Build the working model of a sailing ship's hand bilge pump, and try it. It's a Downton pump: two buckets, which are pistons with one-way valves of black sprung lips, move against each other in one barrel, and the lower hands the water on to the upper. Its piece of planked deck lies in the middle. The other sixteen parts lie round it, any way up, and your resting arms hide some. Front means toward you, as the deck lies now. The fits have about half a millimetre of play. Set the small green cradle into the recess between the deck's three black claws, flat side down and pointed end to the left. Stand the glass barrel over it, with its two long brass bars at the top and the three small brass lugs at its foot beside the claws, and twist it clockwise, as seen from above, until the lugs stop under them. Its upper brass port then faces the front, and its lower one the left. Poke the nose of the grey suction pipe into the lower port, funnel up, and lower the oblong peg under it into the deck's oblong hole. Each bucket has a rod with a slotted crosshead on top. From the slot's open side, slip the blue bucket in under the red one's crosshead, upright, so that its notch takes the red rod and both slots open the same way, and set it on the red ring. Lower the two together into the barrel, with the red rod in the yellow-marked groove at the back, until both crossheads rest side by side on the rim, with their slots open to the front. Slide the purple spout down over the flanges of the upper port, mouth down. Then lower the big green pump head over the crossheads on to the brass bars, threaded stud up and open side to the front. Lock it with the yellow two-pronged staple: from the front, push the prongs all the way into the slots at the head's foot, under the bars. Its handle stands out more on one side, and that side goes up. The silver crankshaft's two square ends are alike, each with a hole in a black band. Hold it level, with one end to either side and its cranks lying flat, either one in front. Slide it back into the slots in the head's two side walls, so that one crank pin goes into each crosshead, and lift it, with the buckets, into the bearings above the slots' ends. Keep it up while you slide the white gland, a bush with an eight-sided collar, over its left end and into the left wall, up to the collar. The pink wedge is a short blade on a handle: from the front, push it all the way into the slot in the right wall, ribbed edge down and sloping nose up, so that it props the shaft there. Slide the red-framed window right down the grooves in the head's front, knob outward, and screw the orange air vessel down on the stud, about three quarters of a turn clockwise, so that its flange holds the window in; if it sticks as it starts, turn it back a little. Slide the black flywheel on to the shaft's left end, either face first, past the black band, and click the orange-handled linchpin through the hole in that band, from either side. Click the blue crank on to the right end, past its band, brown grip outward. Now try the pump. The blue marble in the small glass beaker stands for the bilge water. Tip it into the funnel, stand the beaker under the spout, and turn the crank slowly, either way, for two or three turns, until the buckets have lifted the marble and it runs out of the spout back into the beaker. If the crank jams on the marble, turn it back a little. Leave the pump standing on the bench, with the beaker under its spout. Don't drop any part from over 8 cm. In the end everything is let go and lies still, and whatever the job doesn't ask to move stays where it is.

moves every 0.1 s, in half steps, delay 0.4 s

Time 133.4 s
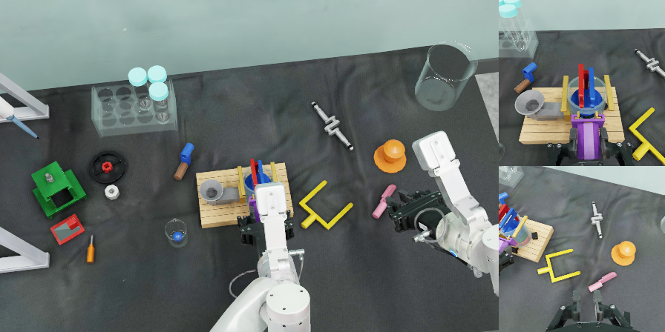C564 R559730348467570563589499546018e642674257 L506754354488554583599501514047e459733244

hold
L503488482
L506478466
L507472457
L506472454500498500500
L485466455510490502500
